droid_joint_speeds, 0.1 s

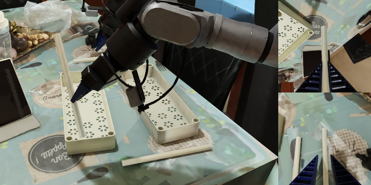R joints -44 -60 51 -82 -49 44 -52, 510 -331 59, 55 2 -83, 3 -100 -1, 32. L joints -51 37 -21 -75 40 63 -74, 624 199 190, 61 -13 -78, 55 77 31, 14. Camera 653 883 655, -21 -81 -55, -97 24 3

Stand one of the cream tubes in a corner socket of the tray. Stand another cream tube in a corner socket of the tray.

[0.00, 0.00, 0.00, 0.00, 0.00, 0.00, 0.00, 0.69, -0.30, -0.49, 0.21, 0.60, -0.53, -0.15, -1.10, 1.00]
